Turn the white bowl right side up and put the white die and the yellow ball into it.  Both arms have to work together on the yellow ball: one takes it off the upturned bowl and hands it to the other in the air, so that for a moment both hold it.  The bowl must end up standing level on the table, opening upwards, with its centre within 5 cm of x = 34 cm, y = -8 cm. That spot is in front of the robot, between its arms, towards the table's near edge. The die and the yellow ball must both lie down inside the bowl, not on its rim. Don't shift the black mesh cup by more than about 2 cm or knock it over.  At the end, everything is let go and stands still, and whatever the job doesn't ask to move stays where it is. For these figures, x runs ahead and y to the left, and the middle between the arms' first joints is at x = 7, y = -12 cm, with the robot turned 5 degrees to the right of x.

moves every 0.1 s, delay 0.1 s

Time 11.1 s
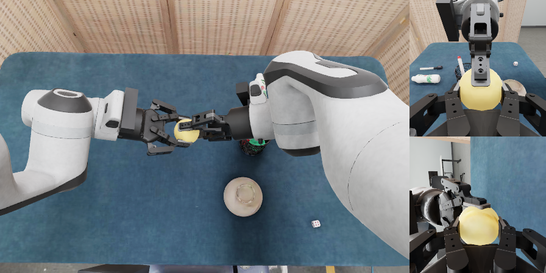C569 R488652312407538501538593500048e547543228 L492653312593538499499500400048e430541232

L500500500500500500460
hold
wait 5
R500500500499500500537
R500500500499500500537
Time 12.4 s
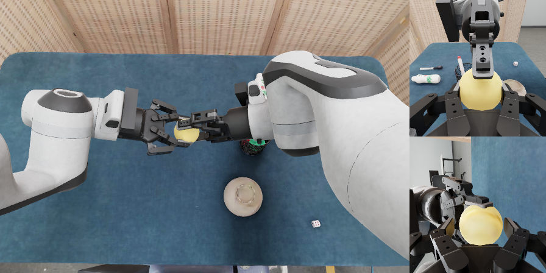C569 R488651312407537500537593500077e547543227 L491653312593538499499500400048e430540231

R514496501 L470497496496497507490
R519495501 L463502493493494515490
R523494500500500497500 L461509491492492520490
R523495499500500495500 L463514489491492520490
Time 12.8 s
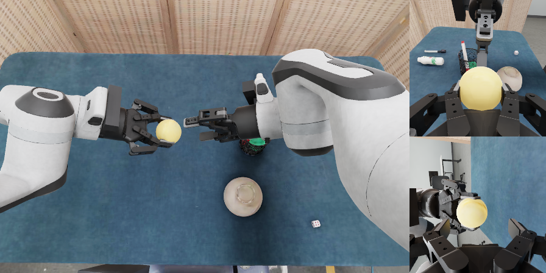C569 R493649312407538500538593500085e550542225 L479654312586551503507494400048e425539225

R522498496499500491485 L463522488490492520490
R523503492499500488485 L464522489490492520490
R522506489499500486488 L465522489490492521490
R520507489499500486500 L465523489491492521490
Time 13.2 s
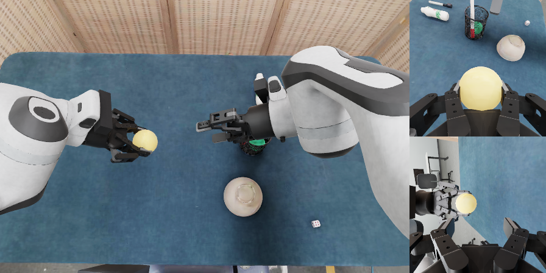C569 R501649309413550499550587499071e556540219 L463663308566575503523484404048e421539216

R519509488499500486500 L466524489491491521490
R519511488499500486500 L466525490490491520490
R519511488500501486500 L467527490490492521490
R518511488500501486500 L467529491490492521490
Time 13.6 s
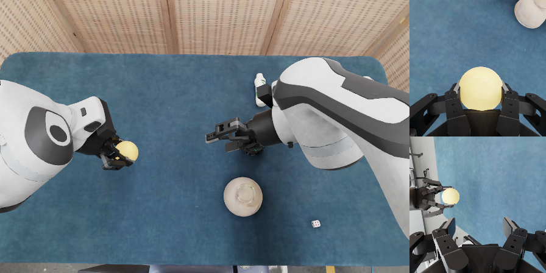C569 R508653304425566497566575499069e561539211 L448673304541591499541480411048e423539217

R517511487499500486500 L470530492491492521490
R517512487499500486500 L470531492491492521490
R517512489500500486500 L477532495491492520490
R517512488500500486500 L483530497492493518490
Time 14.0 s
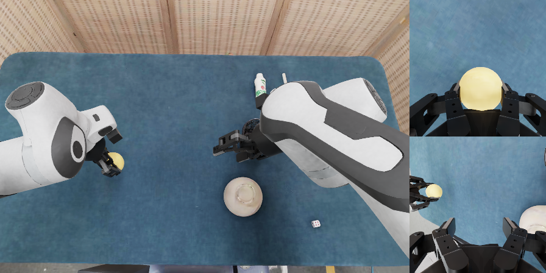C569 R514658298439579496580561499069e563539205 L436686300513599489558483420048e428540227

R516513488499500486500 L492527500496496511490
R516512489499501486500 L495524501498498505490
R515513489500501486500 L498518500
R515514488500500486500 L499512501
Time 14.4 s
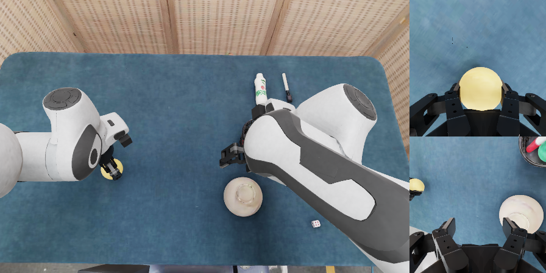C569 R519663292456590494590544498069e563539201 L432698299500598482564487424048e432543240

R515515488500500486500 L501503501501500500537
R515515490500500486500 L500499500501500500537
R513515492500500487500 L500497500500501500537
R512515492500501487500 L500497499500501500530
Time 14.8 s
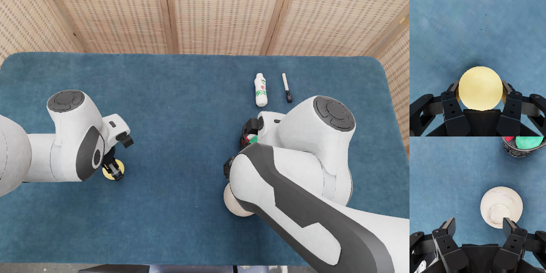C569 R524669287475596492597525499069e561539200 L432700300500599483564487424059e432544243

R511515494500501488500 L500492500500500500522
R509514495500500489500 L499486502500500500513
R507512498500500491500 L499473503500500500505
R506512500501500492500 L498465505
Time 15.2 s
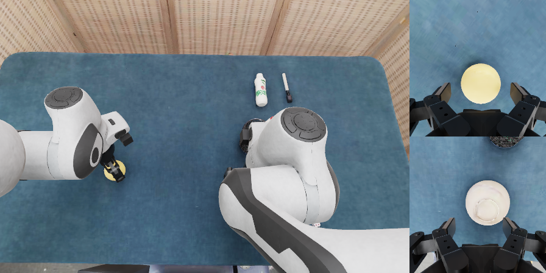C569 R527675283491599491600509499069e558538201 L433696301500599483564487424085e432543239

R505509501501500494500 L499465504
R504508501500501495500 L499472503
R503505502 L499484502
R502503503 L498490501
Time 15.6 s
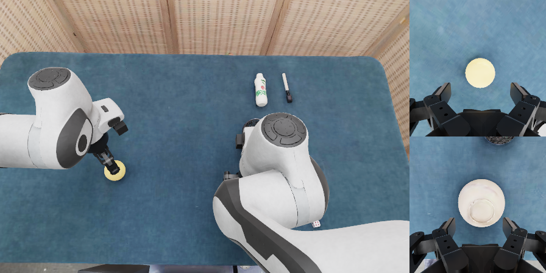C569 R528679282498600491600501499069e555538204 L433683303500599483564487424085e429540228

R502501503 L498495499
R502500503 L499498499
R502500503
R502500502
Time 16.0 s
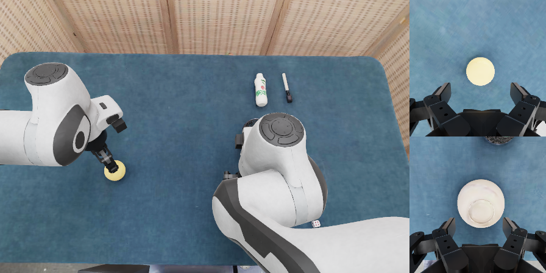C569 R528679283499600491600501499069e555538205 L433681303500599483564487424085e428539227

R502500502
R502500502
R502500502
R502500502
R502500502
R501500502
hold
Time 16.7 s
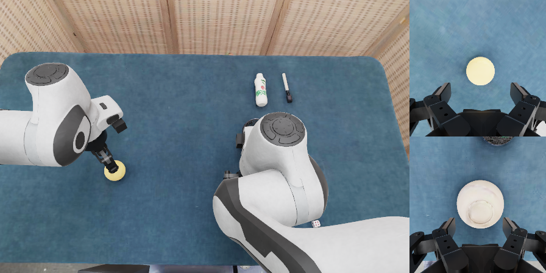C569 R529679283499600491600501499069e555538206 L433681303500599483564487424085e428539227

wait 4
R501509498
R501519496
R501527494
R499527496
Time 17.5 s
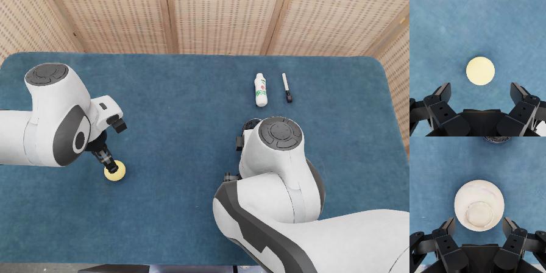C569 R529684282500600491600500499069e553539210 L433681303500599483564487424085e428539227

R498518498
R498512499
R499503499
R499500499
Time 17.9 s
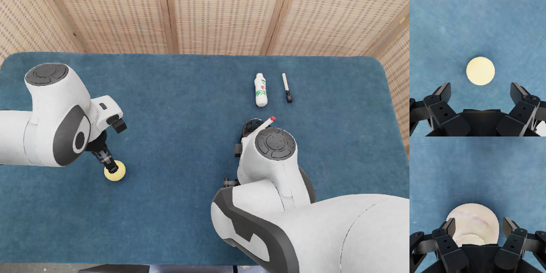C569 R529692281499600491600500499069e550540217 L433681303500599483564487424085e428539227

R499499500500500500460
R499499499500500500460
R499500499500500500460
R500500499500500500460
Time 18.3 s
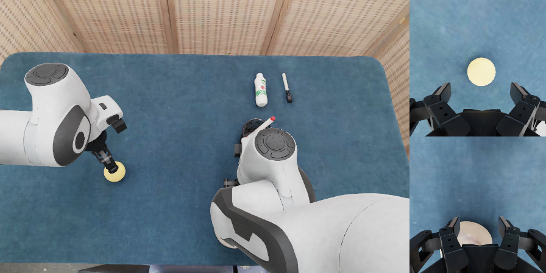C569 R529692281499600491600501499052e550540217 L433681303500599483564487424085e428539227

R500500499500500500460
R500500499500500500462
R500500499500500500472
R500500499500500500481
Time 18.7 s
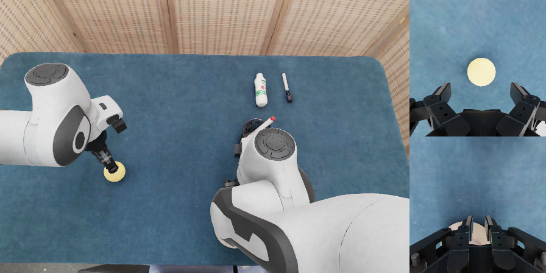C569 R529692281499600491600500499015e550540217 L433681303500599483564487424085e428539227

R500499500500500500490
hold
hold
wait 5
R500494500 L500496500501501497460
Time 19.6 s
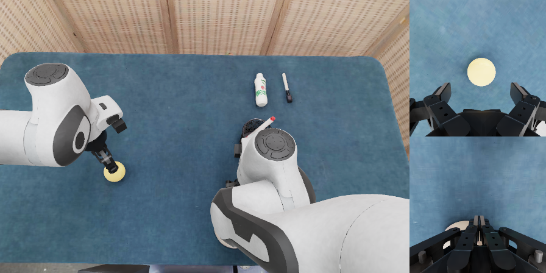C569 R529692281499600491600500499001e550540216 L433681303500599483564487424085e428539226

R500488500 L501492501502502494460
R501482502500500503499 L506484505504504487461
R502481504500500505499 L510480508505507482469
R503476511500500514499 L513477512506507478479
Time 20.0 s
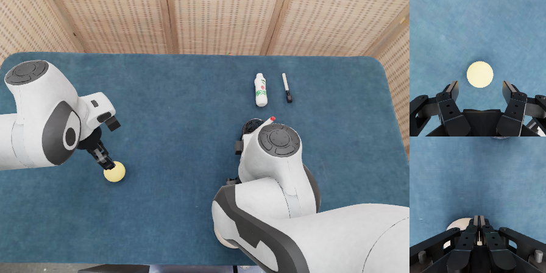C569 R529686282497600492600503499001e553539211 L434677304511599487558483420059e427539222

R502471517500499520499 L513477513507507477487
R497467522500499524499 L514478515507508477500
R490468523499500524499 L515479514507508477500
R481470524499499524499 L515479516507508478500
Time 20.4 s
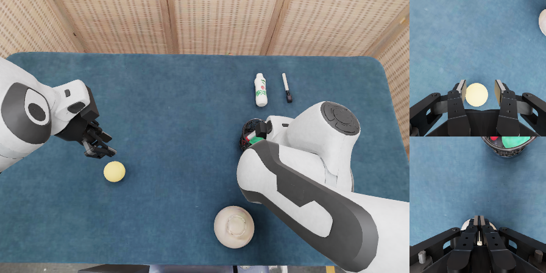C569 R529673289469595492595531499001e559539205 L440667309542591493541474412042e423539219

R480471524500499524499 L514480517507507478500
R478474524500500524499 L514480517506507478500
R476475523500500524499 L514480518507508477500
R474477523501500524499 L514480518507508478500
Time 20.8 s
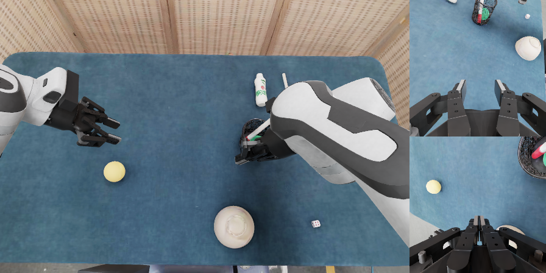C569 R520661298438578491578562499001e560539210 L446657315569573495522473406042e423540225

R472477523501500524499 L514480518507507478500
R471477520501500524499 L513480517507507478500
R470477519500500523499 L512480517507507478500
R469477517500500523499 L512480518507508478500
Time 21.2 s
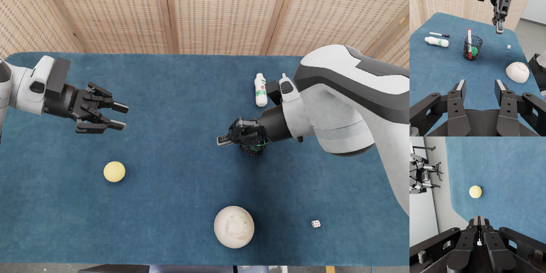C569 R508650307415552492552586499001e556541220 L453648321588547492502478402042e425543238

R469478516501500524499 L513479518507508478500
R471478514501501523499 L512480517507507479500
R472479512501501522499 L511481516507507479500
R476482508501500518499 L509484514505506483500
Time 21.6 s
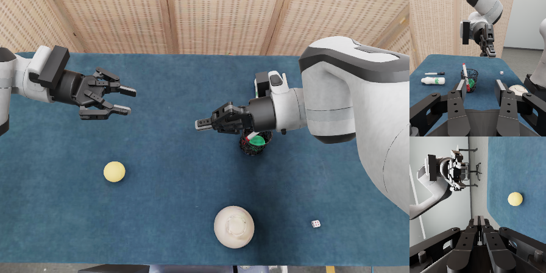C569 R495639312402519492520598499001e550544231 L458639327597518484486490401042e427549253

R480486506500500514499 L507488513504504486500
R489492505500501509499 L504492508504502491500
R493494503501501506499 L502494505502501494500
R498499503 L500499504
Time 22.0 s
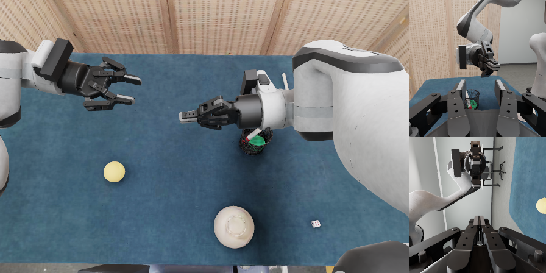C569 R488634313400501491501600500001e547546237 L461634330598502479479499402042e427554262

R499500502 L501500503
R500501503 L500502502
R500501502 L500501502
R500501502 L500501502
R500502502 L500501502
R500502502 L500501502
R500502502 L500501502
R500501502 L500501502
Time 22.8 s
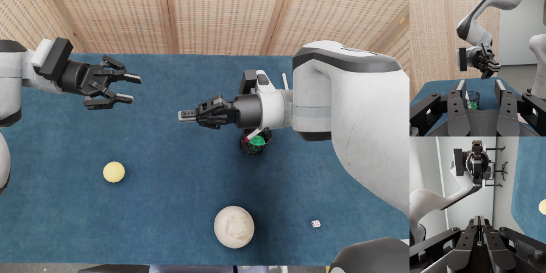C569 R488633313400500491500600500001e547547237 L461633331598500479479499402042e426555262

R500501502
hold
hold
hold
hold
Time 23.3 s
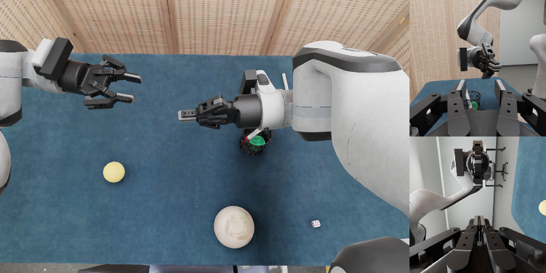C569 R488633314400500491500600500001e547547237 L461633331598500479479499402042e426555262

hold
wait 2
R502504496500500497540
R505507492500499493540
R511513481501497486540
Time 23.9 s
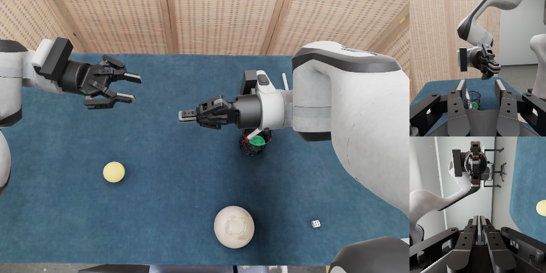C569 R488635313400503492503600500009e547546236 L461633331598500479479499402042e426555263

R515517474501496481540
R518521469501496477540
R518521467501496477533
R518521468502496476524
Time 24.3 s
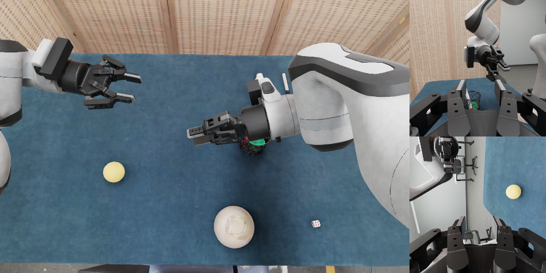C569 R495643303406531486531595503044e553542224 L461633331598500479479499402042e426555263

R519521468502496476515
R519521467501496476506
R519521467501495477500
R519521468501495477500
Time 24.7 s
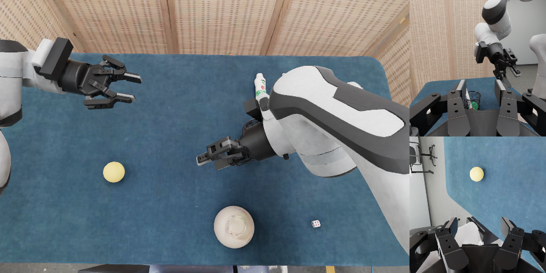C569 R503652290424562482562578508064e560539208 L461633331598500479479499402042e426555263

R520522469501496476500
R521522468502496476500
R521522468502496476500
R520523470502496476500
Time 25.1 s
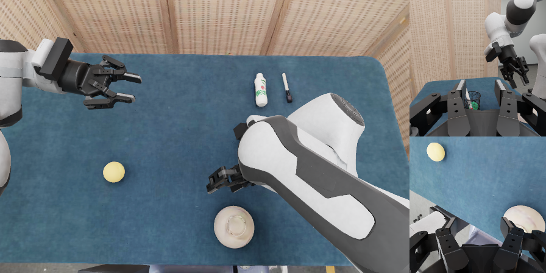C569 R511662277451585479584552515063e563539197 L461633331598500479479499402042e426555263

R520524472502496476500
R518525474502496477500
R518526475502496477500
R513524483502497481500
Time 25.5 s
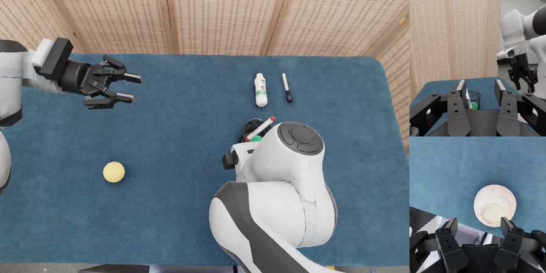C569 R518672265484596478595520522063e560539191 L461633331598500479479499402042e426555263

R509522490501498485500
R505515497501499491500
R503509499501499494500
R501503500
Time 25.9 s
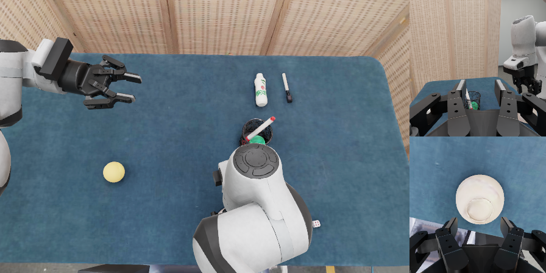C569 R521680261504598480597502525063e555539194 L461633331598500479479499402042e426555263

hold
hold
hold
hold
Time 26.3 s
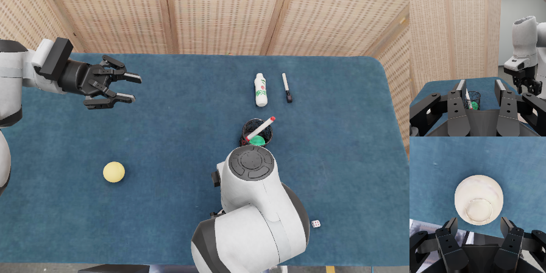C569 R522681261505598480597500525063e554539195 L461633331598500479479499402042e426555263

R501503499
R501506498
R501507498
R500507498
R500506498
R500507498
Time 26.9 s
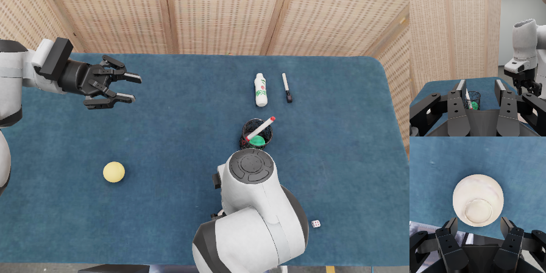C569 R522683260505598480597500525063e553538197 L461633331598500479479499402042e426555263

R500507498
R500507497
R500507497
R499507497
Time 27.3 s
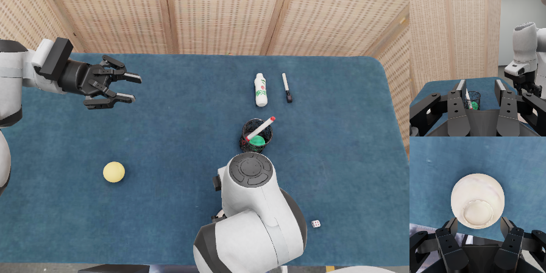C569 R523686259506598480597500525063e552538200 L461633331598500479479499402042e426555263

R499507498
R499507497
R499508498
R499508499
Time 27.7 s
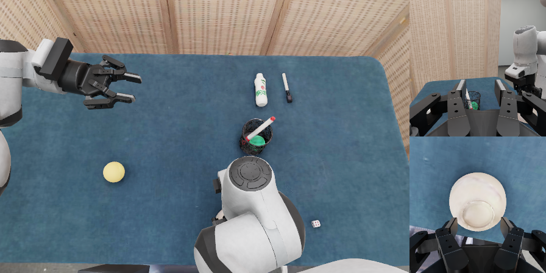C569 R523689259506598480597500525063e551538202 L461633331598500479479499402042e426555263

R499505500
R499503500
R499503500
R499504500
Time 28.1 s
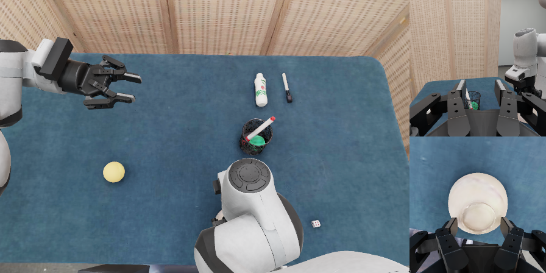C569 R523691259505598480597500525063e550538205 L461633331598500479479499402042e426555263

R499504500
R499503500
R499503500
R499503500
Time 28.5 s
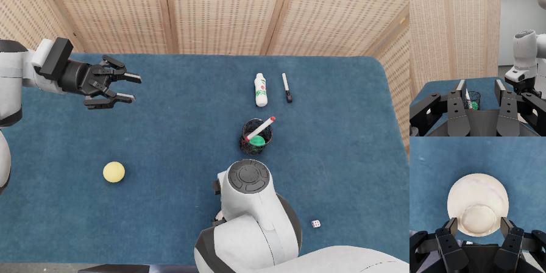C569 R523692259505598480597500525063e549539207 L461633331598500479479499402042e426555263

R499504500
R500500500
R500500500
hold
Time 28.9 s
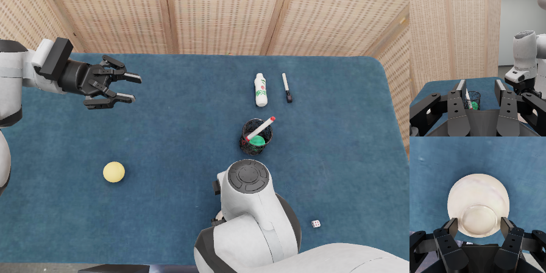C569 R523693259505598480597500526063e549539207 L461633331598500479479499402042e426555263

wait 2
R500499500500500500460
R500498500499500500460
R500498499499500500460
R502501496499500500460e500500500
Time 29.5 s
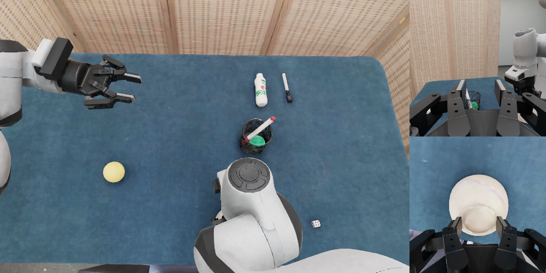C569 R522691259505598481597500525050e550538205 L461633331598500479479499402042e426555263

R501501497499500500460
R501501497499500500460
R501501497499500500460
R501501497
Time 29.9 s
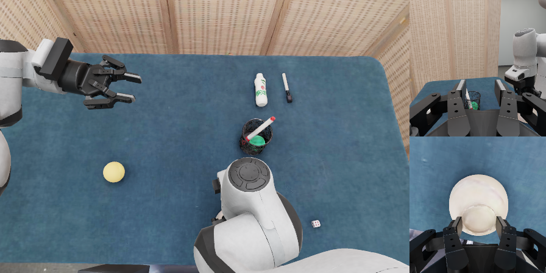C569 R522691259505598480597500525049e550538205 L461633331598500479479499402042e426555263

R501501497
R501501497
R501501497
R501501497
R501495497
R501489497
R500480499500501503490
R499476501500501506490
R495470505498501514490
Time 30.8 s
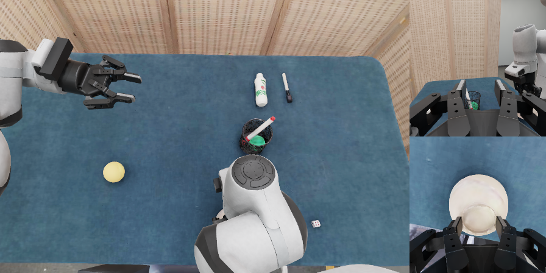C569 R522686259503598480597503525049e553538199 L461633331598500479479499402042e426555263

R491465511496502520490
R485463520496503524490
R483465524496503523490
R479470526496502523490
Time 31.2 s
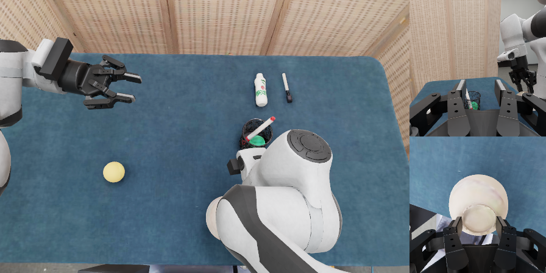C569 R519672265474594477593531520049e561539191 L461633331598500479479499402042e426555263

R478472528496502524490
R478474532496503524490
R477475532497503524490
R477475532497502524490
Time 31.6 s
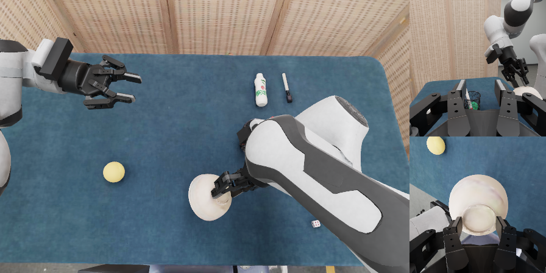C569 R510660278443578475578562514049e562539200 L461633331598500479479499402042e426555263

R477475532497502524490
R478476534496502524490
R477476534496502524490
R478476534497502524490
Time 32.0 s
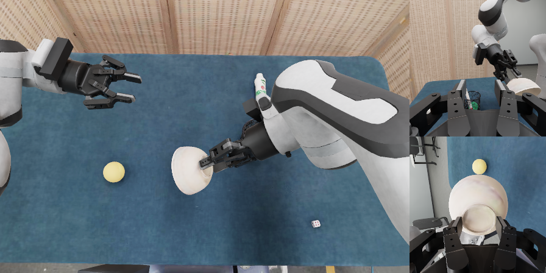C569 R501650292418552475552585508049e557540216 L461633331598500479479499402042e426555263

R479475533497503524490
R480474532497503523490
R481474530497502522490
R484478525498502518490
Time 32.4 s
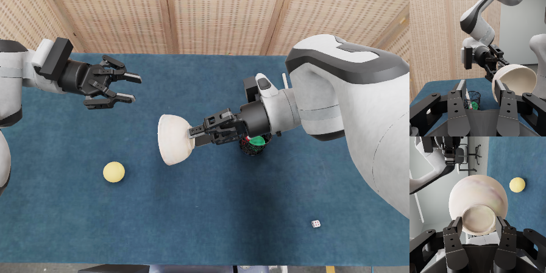C569 R493640306405520478520598502049e549545233 L461633331598500479479499402042e426555263

R487481520499501515490
R492487512499501510490
R495490507499500507490
R498495502
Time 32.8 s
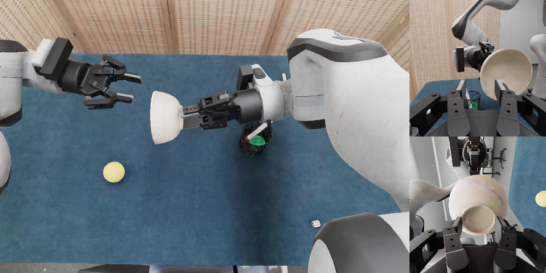C569 R488634313402502480502600500049e545549242 L461633331598500479479499402042e426555263

R499496500
R500497500
R499497500
R499497499
R499497499
R499498499
R499498499
R499498499 L506501499
R499497499 L512501497
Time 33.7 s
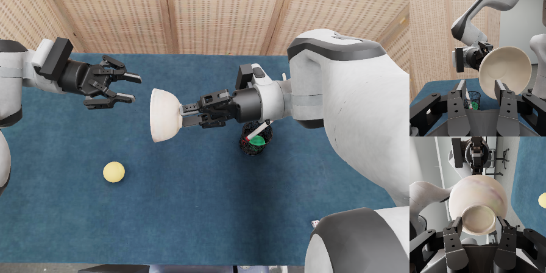C569 R488634314402500480500600500049e545550243 L461633331598500479479499402042e426555262

R499497499 L524502495
R500498500 L529501494500501500500
R500498500 L527500495
R500498500 L521500497
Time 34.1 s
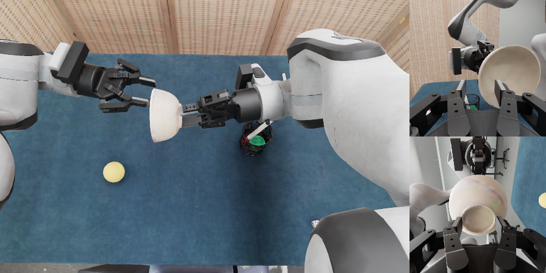C569 R488634314402500480500600500049e545550243 L471634329597500478478500403042e429554261

R499498499 L512499498
R499498499 L509499497
L504499499500499500460
L502499500500500500460
